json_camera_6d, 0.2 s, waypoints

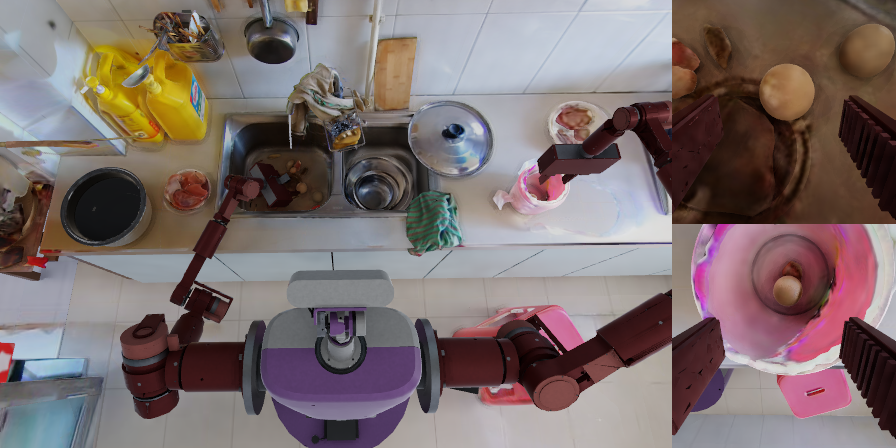R 619 -127 1129, 1 33 94, 100 -2 0, 58. L -164 -140 1482, 54 -4 84, 51 81 -28, 58. Camera 1221, -1 -32 -95
{"right": {"position": [0.619, -0.127, 1.129], "rotation": [-0.019, -0.944, 0.331, 1.000, -0.020, 0.002], "gripper": 0.058}, "left": {"position": [-0.164, -0.140, 1.482], "rotation": [0.674, -0.581, -0.456, 0.509, 0.813, -0.283], "gripper": 0.058}}

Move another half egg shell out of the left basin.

{"right": {"position": [0.619, -0.125, 1.131], "rotation": [-0.020, -0.942, 0.334, 1.000, -0.021, 0.002], "gripper": 0.058}, "left": {"position": [-0.155, -0.141, 1.492], "rotation": [0.674, -0.580, -0.458, 0.508, 0.814, -0.283], "gripper": 0.058}}
